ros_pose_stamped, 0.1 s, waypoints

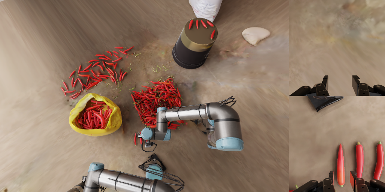R 236 183 60, 0 0 -100, 52 85 0, 35. L 220 689 217, 0 0 -100, -76 65 0, 49. Camera 200 232 1328, 24 -19 -95, -61 -79 0
right_pose: {position: {x: 0.2360, y: 0.1831, z: 0.0599}, orientation: {x: 0.270, y: 0.963, z: 0.000, w: 0.002}}
right_gripper: {position: 0.0347}
left_pose: {position: {x: 0.2199, y: 0.6891, z: 0.2168}, orientation: {x: -0.420, y: 0.907, z: 0.000, w: 0.002}}
left_gripper: {position: 0.0494}

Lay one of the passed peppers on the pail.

right_pose: {position: {x: 0.2321, y: 0.1861, z: 0.0249}, orientation: {x: 0.284, y: 0.959, z: -0.003, w: 0.001}}
right_gripper: {position: 0.0350}
left_pose: {position: {x: 0.2198, y: 0.6900, z: 0.2165}, orientation: {x: -0.417, y: 0.909, z: -0.001, w: 0.001}}
left_gripper: {position: 0.0495}
